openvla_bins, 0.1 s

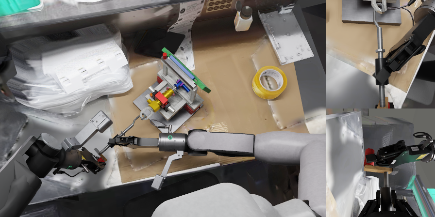R -151 102 1003, -100 -4 1, 0 -29 -96, 20. L -197 165 1015, 32 22 92, 67 63 -39, 20. Camera 1099, 0 -30 -95

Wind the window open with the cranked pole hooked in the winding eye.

128 128 128 128 128 128 0 125 124 128 128 128 128 0
